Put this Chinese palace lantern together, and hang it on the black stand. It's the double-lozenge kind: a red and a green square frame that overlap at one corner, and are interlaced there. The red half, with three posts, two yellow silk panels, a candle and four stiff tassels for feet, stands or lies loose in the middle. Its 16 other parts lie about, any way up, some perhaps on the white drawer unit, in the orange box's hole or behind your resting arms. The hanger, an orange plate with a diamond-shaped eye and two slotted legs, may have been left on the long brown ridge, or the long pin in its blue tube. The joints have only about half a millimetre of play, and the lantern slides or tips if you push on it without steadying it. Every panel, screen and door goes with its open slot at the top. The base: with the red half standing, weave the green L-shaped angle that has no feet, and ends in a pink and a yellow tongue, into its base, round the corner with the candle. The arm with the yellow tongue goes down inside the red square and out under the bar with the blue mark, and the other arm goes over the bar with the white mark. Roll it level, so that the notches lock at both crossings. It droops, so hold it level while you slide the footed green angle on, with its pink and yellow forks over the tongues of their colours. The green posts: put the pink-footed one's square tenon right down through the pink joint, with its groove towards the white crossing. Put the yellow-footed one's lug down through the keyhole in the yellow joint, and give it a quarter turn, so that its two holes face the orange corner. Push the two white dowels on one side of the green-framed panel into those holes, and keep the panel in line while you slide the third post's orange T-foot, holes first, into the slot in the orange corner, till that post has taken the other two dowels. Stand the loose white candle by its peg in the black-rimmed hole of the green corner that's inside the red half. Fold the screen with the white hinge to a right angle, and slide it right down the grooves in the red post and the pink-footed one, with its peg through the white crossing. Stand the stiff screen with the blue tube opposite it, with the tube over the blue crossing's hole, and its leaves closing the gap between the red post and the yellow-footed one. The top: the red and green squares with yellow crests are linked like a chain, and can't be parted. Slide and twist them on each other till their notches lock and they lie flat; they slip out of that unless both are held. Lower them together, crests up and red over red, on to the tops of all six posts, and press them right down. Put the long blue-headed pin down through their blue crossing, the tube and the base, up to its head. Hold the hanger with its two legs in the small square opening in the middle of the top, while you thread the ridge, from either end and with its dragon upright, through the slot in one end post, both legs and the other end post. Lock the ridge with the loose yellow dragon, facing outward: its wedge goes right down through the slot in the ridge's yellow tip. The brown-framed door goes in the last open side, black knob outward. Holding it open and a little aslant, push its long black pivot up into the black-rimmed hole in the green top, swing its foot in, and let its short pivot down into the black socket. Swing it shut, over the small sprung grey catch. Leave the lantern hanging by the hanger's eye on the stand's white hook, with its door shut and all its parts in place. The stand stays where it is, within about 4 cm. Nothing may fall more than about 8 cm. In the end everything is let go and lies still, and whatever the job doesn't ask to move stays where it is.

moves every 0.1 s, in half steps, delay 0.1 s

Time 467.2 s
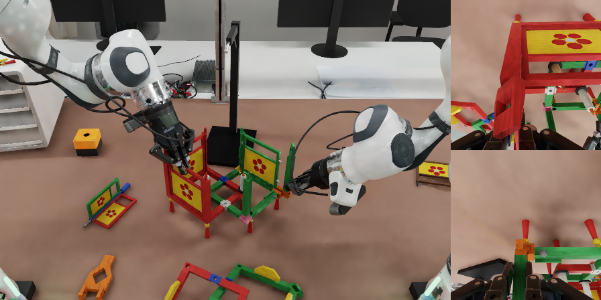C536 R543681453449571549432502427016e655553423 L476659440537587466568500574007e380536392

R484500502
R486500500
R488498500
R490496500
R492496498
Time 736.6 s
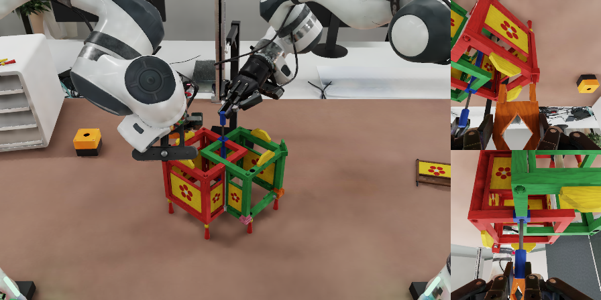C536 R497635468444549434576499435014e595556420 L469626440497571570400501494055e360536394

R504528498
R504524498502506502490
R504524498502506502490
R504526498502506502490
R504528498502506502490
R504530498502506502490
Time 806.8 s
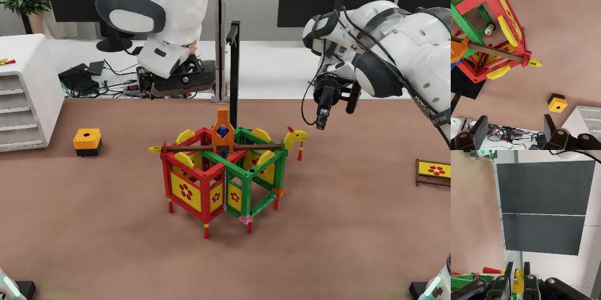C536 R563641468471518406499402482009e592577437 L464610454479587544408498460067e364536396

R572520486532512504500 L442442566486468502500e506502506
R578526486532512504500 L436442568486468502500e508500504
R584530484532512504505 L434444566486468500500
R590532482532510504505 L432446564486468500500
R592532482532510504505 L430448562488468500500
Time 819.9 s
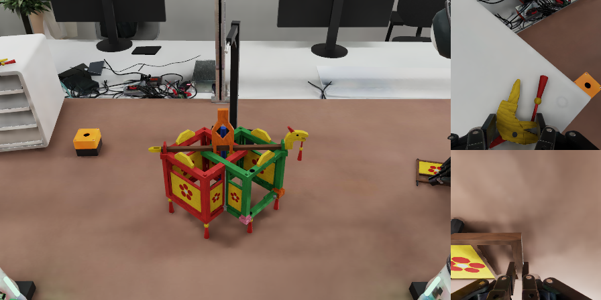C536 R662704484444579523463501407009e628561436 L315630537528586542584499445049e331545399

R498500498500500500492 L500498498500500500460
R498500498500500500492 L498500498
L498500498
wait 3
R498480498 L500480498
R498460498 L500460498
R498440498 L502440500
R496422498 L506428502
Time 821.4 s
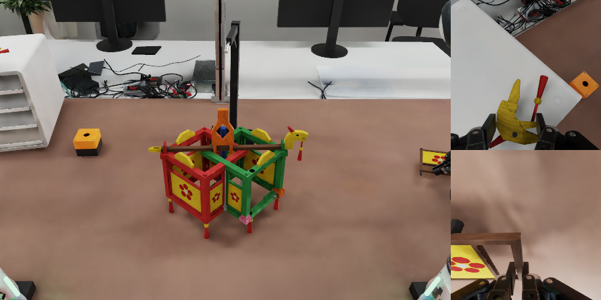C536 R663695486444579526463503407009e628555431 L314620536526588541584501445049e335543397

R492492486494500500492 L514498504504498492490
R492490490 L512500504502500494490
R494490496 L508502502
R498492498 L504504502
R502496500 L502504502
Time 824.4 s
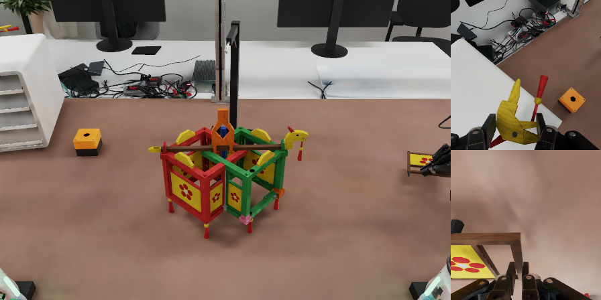C536 R647688477443580517463493407008e625544417 L326603541532585543578502438049e337542398

R434472462476506514492 L572478500494524522490
R448476472482504512492 L550484496494518520490
R442474468480504514492 L552486496494518522490
R436472464478506514492e518478458 L556486494496520522490
R426468458474506516492e518478454 L568486496496524524490
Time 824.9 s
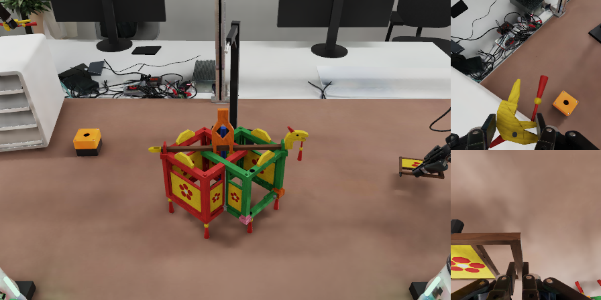C536 R639686472439579507461479410008e625542412 L340600544532586540570507428049e340542400

R438470468482504514492 L550490494496518522490
R432468466480504516492 L552490492496518522490e538490508
R428468462478506516492 L556490490496520524490
R420468456472506518492 L566490490496522526490
R434472464480504514492 L544492490496516524490
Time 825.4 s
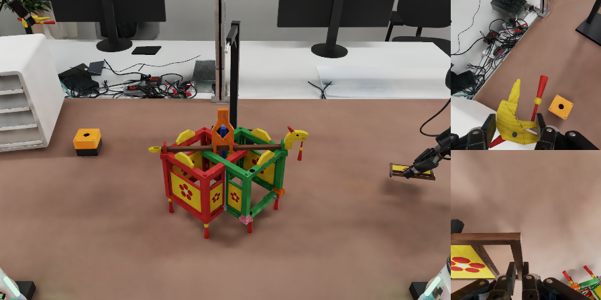C536 R629683467435576497460463416008e625540408 L355597545533587537558512419049e343541402

R432472462478504514492 L546492490498516526490
R428472458476506516492 L548494488498520526490
R416468454472506518492 L560494488498522528490
R434472462478504514492 L544494488498516524490
R430472460478504514492 L550492486500518524490
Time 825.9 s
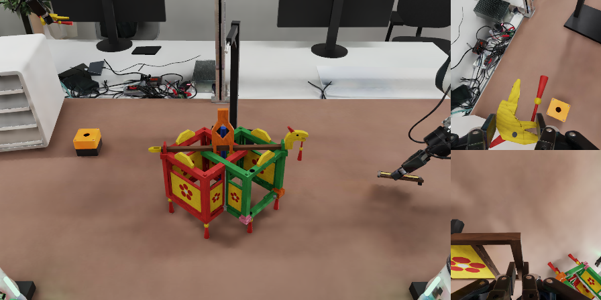C536 R617680461430570488461448424008e625539406 L369596545530589534545518413049e347541403

R424470458476504514492 L554492482500520524490
R412468452472504516492 L564492482500524526490
R430472462478504514492 L544494482500516524490
R428472460476504514492 L548492482500516524490
R424472460474506516492 L550492480502518526490
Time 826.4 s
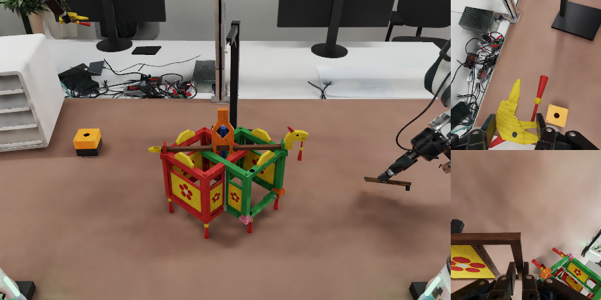C536 R606677455426564480463436433008e625538404 L383595544529590532532522408049e350541405

R412470454470506518492 L562492476502522528490
R428474466478506514492 L544492480502516524490
R424476468478508514492e502496490 L546492476502518526490
R420474468476510514492 L548490476502520526490
R410470462472510518492 L558490472504522528490
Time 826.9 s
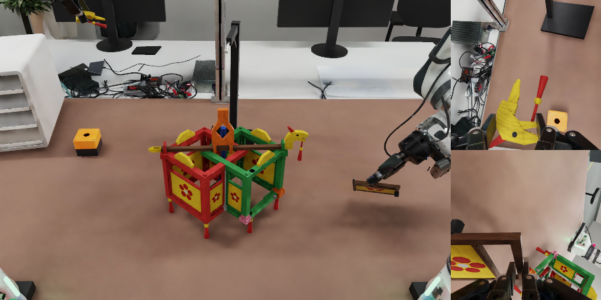C536 R595675449422556471467424444009e623538404 L397594542527591530518526405049e354540405

R430474472478510514492 L542492478502516524490e538492492
R430474472476510514492 L544490474504516526490
R428474470474510516492 L544490472506518528490
R416474464470510516492 L552486468506520530490
R434484470476508512492 L532490474506514526490
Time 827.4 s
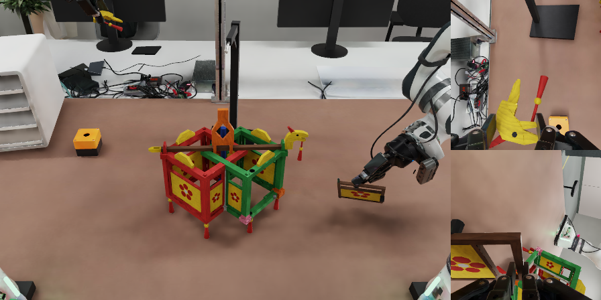C536 R582671443418545466471415457009e621539405 L411592538525592529502530405049e358540405

R434490470474508512492 L536490472506516528490
R432490470472508512492 L538488470508518528490
R424490466468508514492 L550488464508520530490
R442496474476506510492 L534490470506514526490
R440498472474506510492 L536490466508516526490
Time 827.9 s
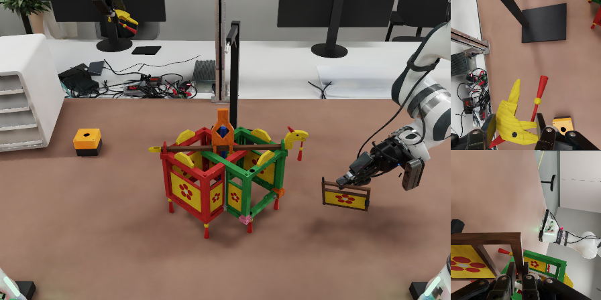C536 R570667437414534462477407471009e618540406 L425591533521593530486533407049e362539404

R438496474472508510492 L538488466508518526490
R428492472468510512492 L548488460510520528490
R444496478474508508492 L532492468508514526490
R446498476474506510492 L534490464510514526490
R444496478472508510492 L534490460512516528490
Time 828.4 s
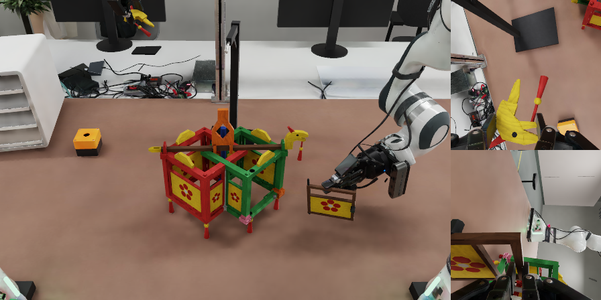C536 R560665432412523459481403486008e612542409 L437589527519593530472535411049e366538403

R436492476468510512492 L544488454514520530490
R450498482474508510492 L526494464512514528490
R444498480478506508492 L528496460512514530490
R438496480480506508492 L528496458514516530490
R426492478478506508492 L538494452516518530490e548490454
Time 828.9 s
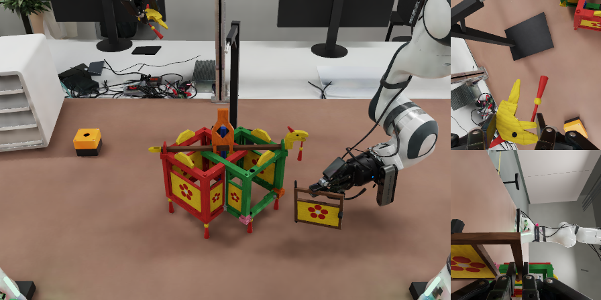C536 R551664428410512458486401500008e606545411 L449586519517593532457536417049e370537399

R440494482484506506492 L522496464514512528490
R434498482488506504492e478506498 L522496460516512528490
R428500484492506502492 L524494458518514530490e562490430
R416500484494506502492 L532494450518518530490
R436502490496506500492 L518496462516512526490
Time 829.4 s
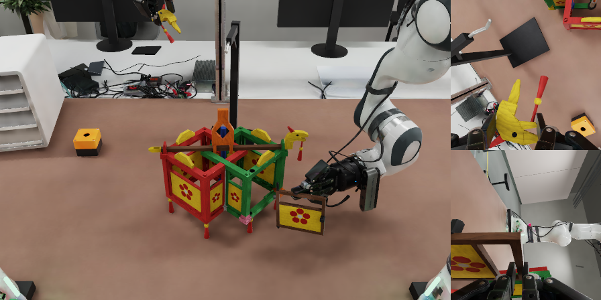C536 R539663424409506458489401508008e602546411 L460584510513592536443537427049e375536394

R458500496 L520496456518512524490
R480500504 L524492452520514524490
R490498512 L532488444522516524490e560502406
R492498514 L518486460520510520490e544502426
R492498512 L518482452520510520490
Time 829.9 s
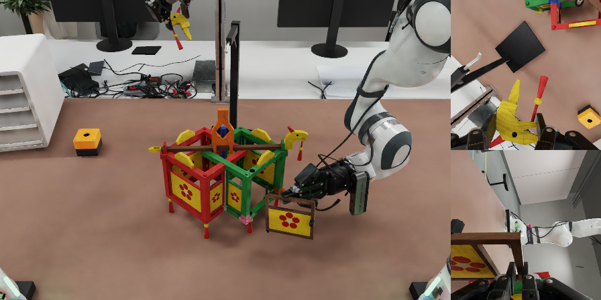C536 R533663421409506458489401508008e600546410 L470584500509591541429534438049e384536383

R492498508 L518482450522514520490
R496498504 L522482442522518520490
L522480430526518522490
L520476424530518522490
L512474426530516522490
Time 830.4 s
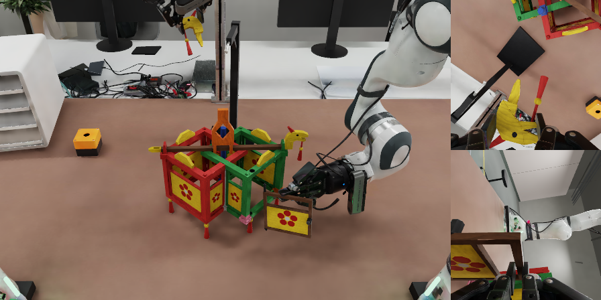C536 R532663423408506460489401509008e600546410 L479582488507588547418532452049e388536373

L504474424532516520490
L496474422534518520490
L488476430532514518490
L478478426536514518490
L470480422540516516490
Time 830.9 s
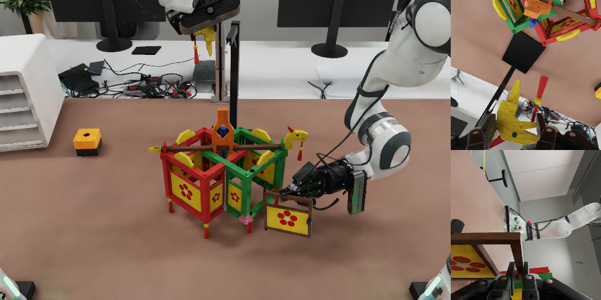C536 R532663423408506460489401509008e600546409 L487581472506581558409528470049e390539357

L464480438536512514490e473536374
L442492440540510512490e461548362
L426498442546508510490
L424500456542506508490
L408512468542504506490
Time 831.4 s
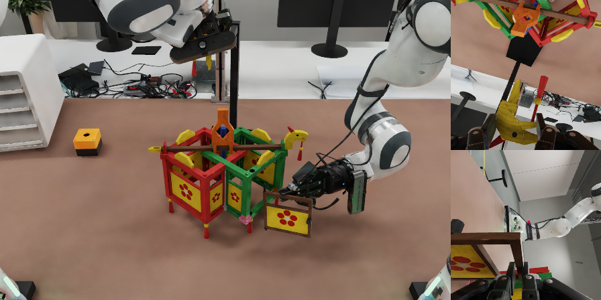C536 R532663423408506460489401509008e600546409 L486584459509571570404526486049e386544339

L396516479542500504490
L390526485540500502490
L406512492532496500490
L408516494528496496490
L410520498526494494490
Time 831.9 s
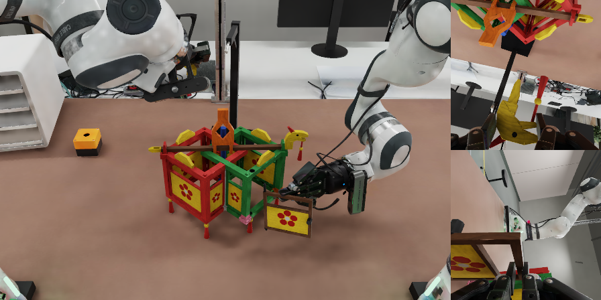C536 R532663423408506460489401509008e600546409 L476594454510559580403524494049e380552323

L408532498526496492490
L422520500522496492490
L424526498520496492490e462544450
L428530496518496492490e466544454
L428544496518496492490
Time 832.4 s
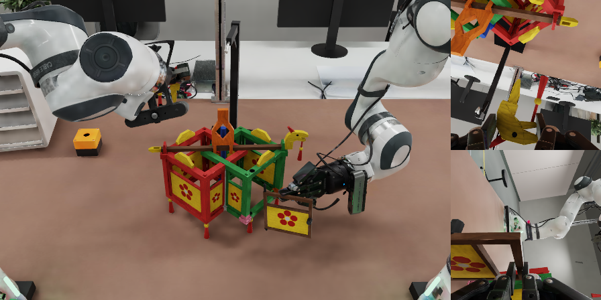C536 R532663423408506461489401509009e600546409 L466603454511553584404527496049e377558315

L440530496516496492490
L442534496516496492490
L444538496516496492490
L444550496516496492490
L452534498514496494490
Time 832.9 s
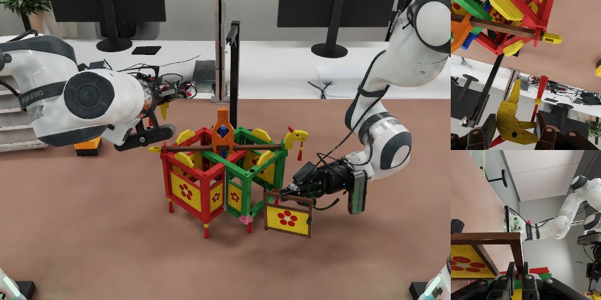C536 R532663423408506461489401509009e600546409 L459616453512552585405529496049e376562312

L458530502514496494490e500538470
L466520506514496494490
L472520508514496494490
L476508510512496496490
L478504512512496498490
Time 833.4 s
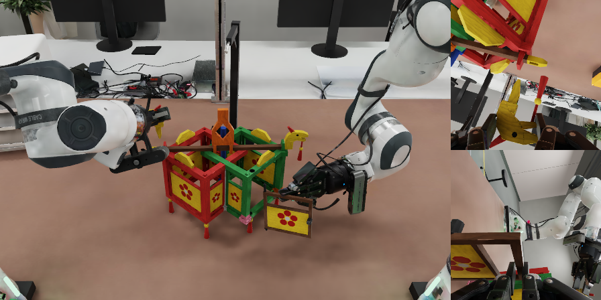C536 R532663423408506461489401509009e600546409 L455627451513551585405531496049e378565310

L480498512512496498490
L482498510512498496490
L484492510512498496490
L482490512512498496490
L482490512512496496490
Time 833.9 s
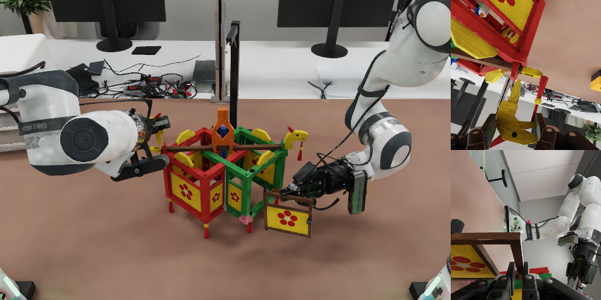C536 R532663423408506461489401509009e600546409 L455632451513551585405531496049e381566310

L482490512512496496490
L484492512512496496490
L484490512512498496490
L482484512512498496490
L482478512512498496490
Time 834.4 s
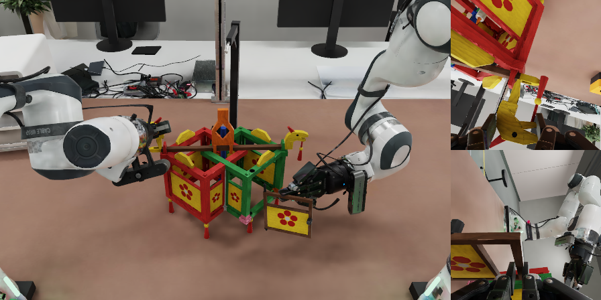C536 R532663423408506461489401509009e600546409 L455635451512551585405531495049e383566310

L482476512512498496490
L482476510512498496490
L482476510512498496490
L482476510512498498490
L486478508510498498490
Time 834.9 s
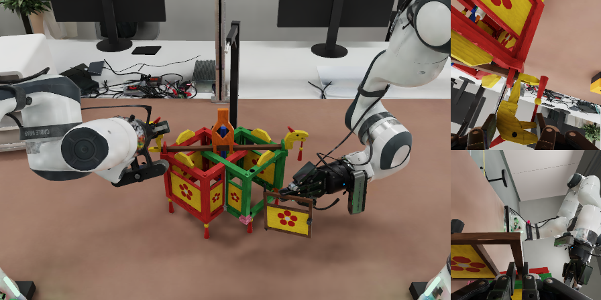C536 R532663423408506461489401509009e600546409 L454635452513549586405532496049e383568309

L494482506506498500490
L500490502
hold
L502504498
L502506496
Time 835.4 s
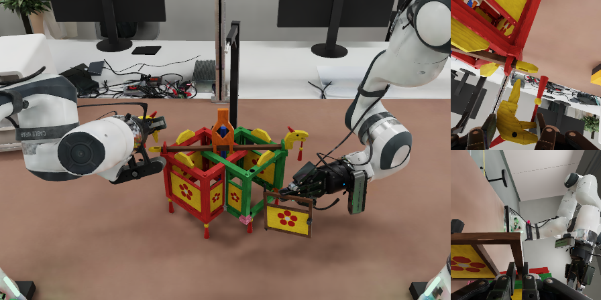C536 R532663423408506461489401509009e600546409 L452632453512545589405532496049e383571307

L502506496
L502506496
L504508496
L504508496
L504508496
L504508496
L504506496
L504504496
L504502498
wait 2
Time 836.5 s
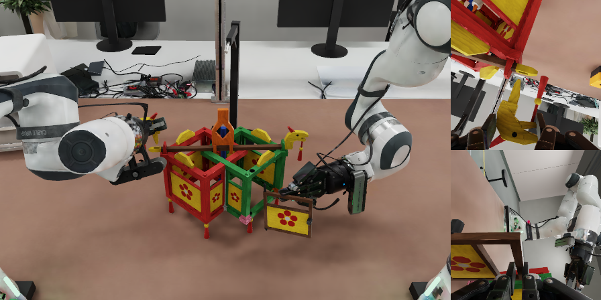C536 R532663423408506461489401509009e600546409 L453633453512546588405532496049e383570307

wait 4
L498500502
L498502502502502500490
L498504502
L498506504
L496508504
L496512504504502498490
L496512504
L496510504
L494508506
L494506506
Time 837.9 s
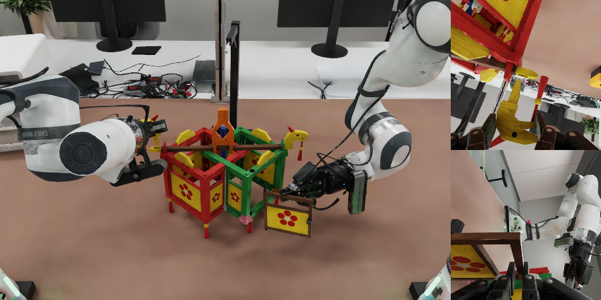C536 R532663423408506461489401509009e600546409 L453634452512546588405531496049e383570308

L494504506
L494500506
L496494504
L498490502
L498490500
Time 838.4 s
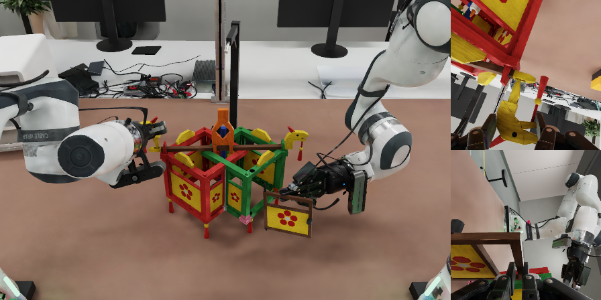C536 R532663423408506461489401509009e600546409 L452635453513546588406533497049e385570307

L500492500
L500496498
hold
hold
L500502496
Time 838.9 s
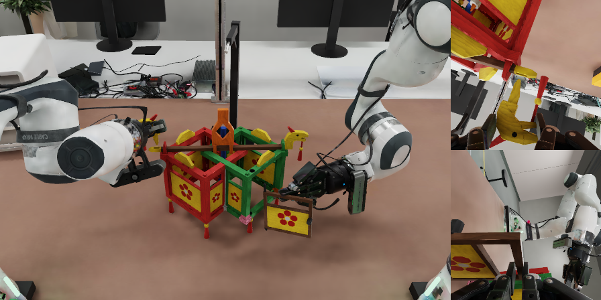C536 R532663423408506461489401509009e600546409 L452634453513544589406533498049e385572306

L500502496
L500502496
L500502496
L500502496
L500502498
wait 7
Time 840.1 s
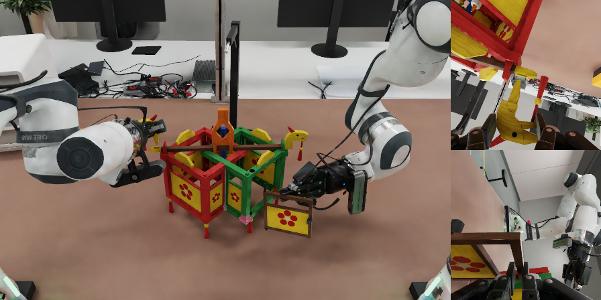C536 R532663423408506461489401509009e601546409 L452634453513544589406533497049e385572306

hold
hold
hold
hold
hold
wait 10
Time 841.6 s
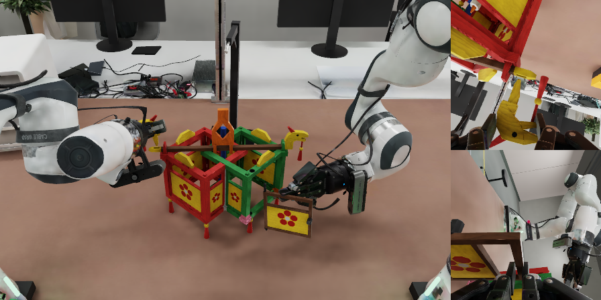C536 R532663423408506461489401509009e601546409 L452634453513545588406533497049e385572307

L500500498
L500502498
hold
L500504498
L500506498
L498508498
L498510498
L498512500
L498514500
L498516500
L500516500
L500516500
L500514502
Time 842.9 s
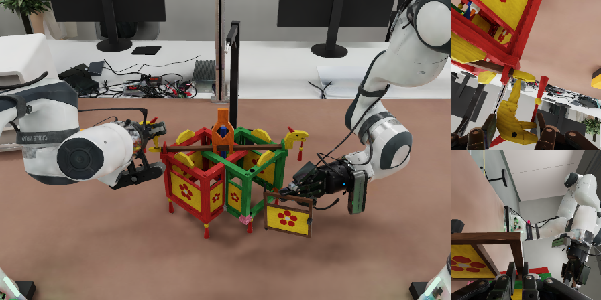C536 R532663423408506461489401509009e601546409 L452635452513545588405532497049e385572307

L498512502
L498510504
L498510504
L498510504
L498510504
L498510504
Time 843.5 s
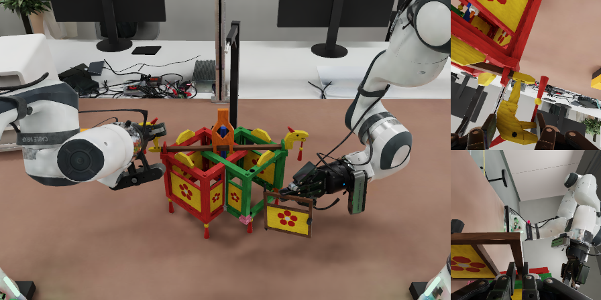C536 R532663423408506461489401509009e601546409 L452636452513545588405532497049e385572307

L500508504
L502500504
L504494504
L502492502
L502492502
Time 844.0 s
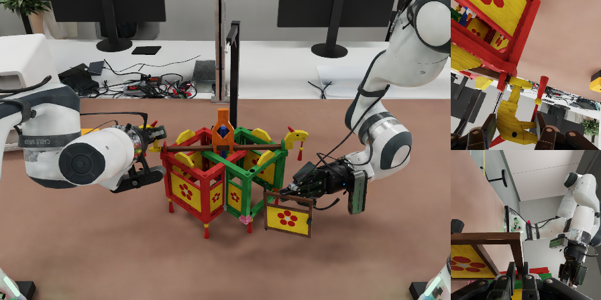C536 R532663423408506461489401509009e601546409 L452638453513546588405533497049e386572307

L502492502
L500492502
L500492502
L500492502
L500492502
L500496502
L500500502
L500506502
L500510502
L500514502
L498516502
L498518502
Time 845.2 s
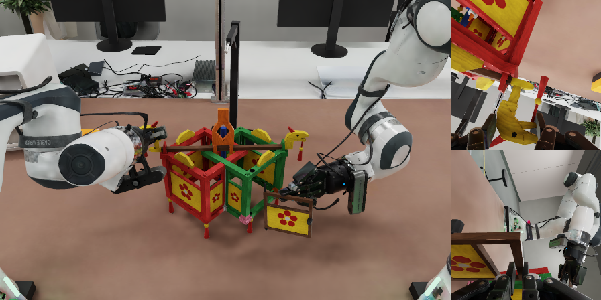C536 R532663423408506461489401509009e601546409 L453639453513545588406533497049e387573307

L498518502
L498516502
L498516502
L498514502
L498514502
